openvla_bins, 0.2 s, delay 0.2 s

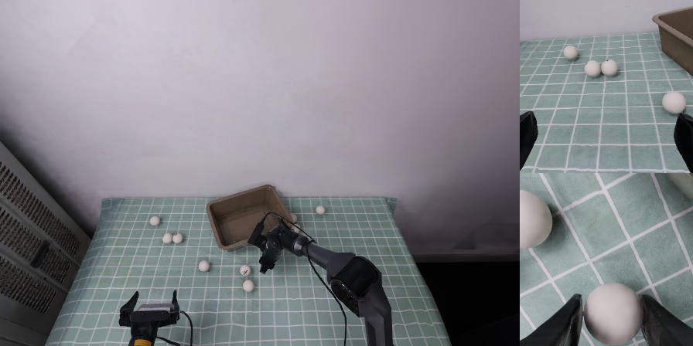R 30 318 941, -12 60 79, 44 -68 58, 39. L -302 358 744, -9 -45 89, 99 5 13, 100. Camera 950, 2 -68 -73

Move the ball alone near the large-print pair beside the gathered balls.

127 132 132 128 128 128 92 128 128 128 128 128 128 255
